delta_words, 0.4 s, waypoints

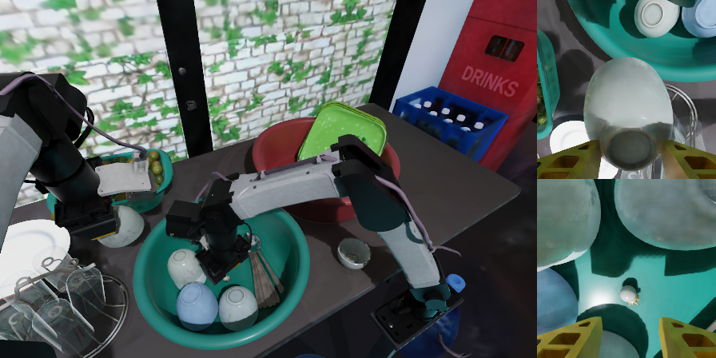R -100 598 350, -8 99 8, 70 0 71, 35. L -275 367 316, -5 97 23, 40 23 -89, 38. Camera 651, 0 67 74, 100 0 0

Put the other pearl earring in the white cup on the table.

R left 4 down 37 away 3 tipaway 0 open 1 L down 1 tipaway 0 close 38
